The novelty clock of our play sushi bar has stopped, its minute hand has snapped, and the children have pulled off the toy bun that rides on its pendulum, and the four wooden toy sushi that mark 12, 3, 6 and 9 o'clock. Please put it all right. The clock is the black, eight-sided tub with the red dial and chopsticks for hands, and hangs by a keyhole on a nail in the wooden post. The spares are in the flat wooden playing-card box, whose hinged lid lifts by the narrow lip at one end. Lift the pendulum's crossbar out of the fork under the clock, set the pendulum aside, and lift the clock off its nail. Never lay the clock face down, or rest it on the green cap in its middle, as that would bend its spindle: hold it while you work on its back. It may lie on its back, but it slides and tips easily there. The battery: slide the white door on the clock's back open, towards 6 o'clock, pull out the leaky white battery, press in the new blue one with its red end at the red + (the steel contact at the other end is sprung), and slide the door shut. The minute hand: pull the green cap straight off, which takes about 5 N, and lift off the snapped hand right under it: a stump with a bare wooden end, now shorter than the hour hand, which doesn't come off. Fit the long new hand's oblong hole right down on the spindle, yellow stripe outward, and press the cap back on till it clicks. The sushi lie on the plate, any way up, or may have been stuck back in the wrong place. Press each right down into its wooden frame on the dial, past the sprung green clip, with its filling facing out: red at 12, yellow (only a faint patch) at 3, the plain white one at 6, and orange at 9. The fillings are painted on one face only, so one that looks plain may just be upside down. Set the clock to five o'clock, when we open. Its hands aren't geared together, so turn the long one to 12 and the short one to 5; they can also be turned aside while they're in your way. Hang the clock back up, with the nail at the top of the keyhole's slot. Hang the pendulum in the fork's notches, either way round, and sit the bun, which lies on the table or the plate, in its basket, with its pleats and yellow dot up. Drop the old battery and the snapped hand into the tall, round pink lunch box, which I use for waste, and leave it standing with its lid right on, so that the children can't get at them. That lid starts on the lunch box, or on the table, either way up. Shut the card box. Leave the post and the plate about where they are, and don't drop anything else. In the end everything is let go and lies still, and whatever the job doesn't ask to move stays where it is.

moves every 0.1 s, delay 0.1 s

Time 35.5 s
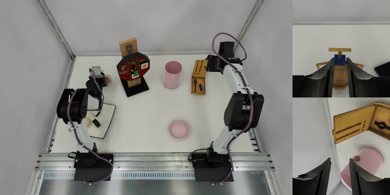C560 R580697414508575565490566425031 L424716417499506600600501501020

L501500506504502498490
L501500506504502498490
L501500506504502499490
L501501505503502499490
L501502505503502499490
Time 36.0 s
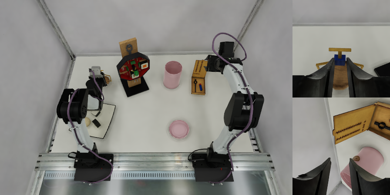C560 R580697414508575565490566425031 L424715417499505600600501501020

L501502505503502499490
L501502505503502499490
L501502505503502499490
L501507505503502499490
L501511505502502499490
L501514505
L500511504
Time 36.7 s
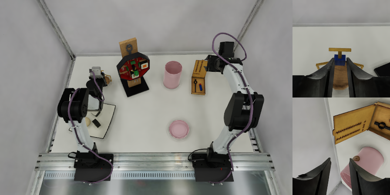C560 R580697414508575565490566425031 L425717417500504600600501500020

L500509504502501499490
L500509504503501499490
L500511504502501499490
L500513504
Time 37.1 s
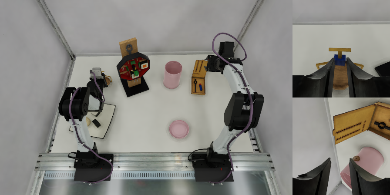C560 R580697414508575565490566425031 L425719417500504600600501500020

L500509504
L500505504503501499490
L500503504503501499490
L500503503
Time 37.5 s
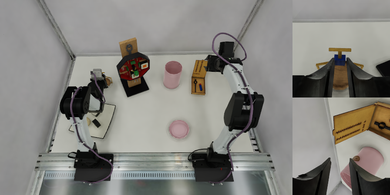C560 R580697414508575565490566425031 L425721417500504600600501500020

L500503503
L500504503
L500505503
L500505503
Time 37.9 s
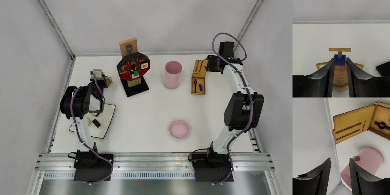C560 R580697414508575565490566425031 L425720417500503600600501500020

L500505503
L500505503
L500505503
L500506503
L500505503
L499502502
L499502501
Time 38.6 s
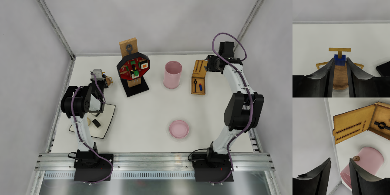C560 R580697414508575565490566425031 L425721418501502600600501499020

L499502501
L499502501
L498502501
L498502501
L498502501
L499502501
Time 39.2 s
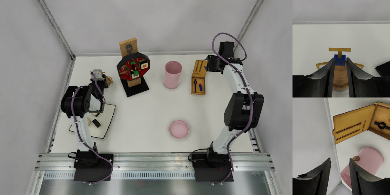C560 R580697414508575565490566425031 L425721418501502600600500499020

L499502501
L499502501
L499502500
L499502500499500500526
L499502500499500500526
L499502500499500500522
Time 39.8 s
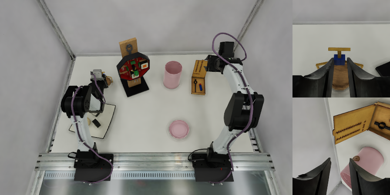C560 R580697414508575565490566425031 L425721418501501600600500499043

L499502500
L499502500
L499502500
L499502500
L500502500
L500502500
L500488496501500500500
L500473493503500500500
L500470485
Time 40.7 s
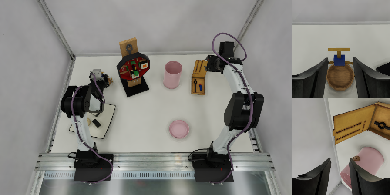C560 R580697414508575565490566425030 L425721418501501600600500499045

L500469478
L500478474
L500492479
L500502481495500500500
